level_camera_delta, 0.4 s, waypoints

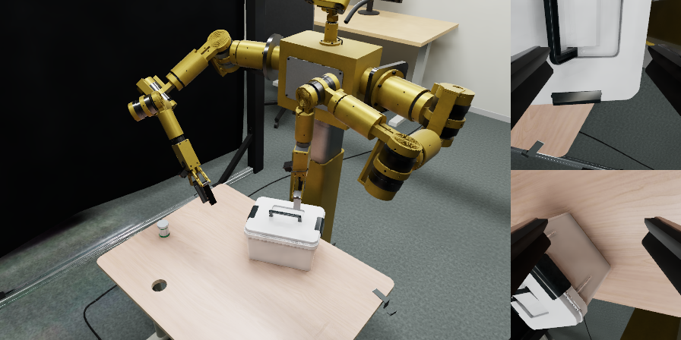R -156 842 1038, 41 84 -35, -42 52 75, 71. L 140 778 979, 3 99 15, 24 -15 96, 71. Camera 1000, 0 56 83, 100 0 0

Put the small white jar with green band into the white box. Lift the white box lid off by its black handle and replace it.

R500500500500500500501 L462494498483504504501
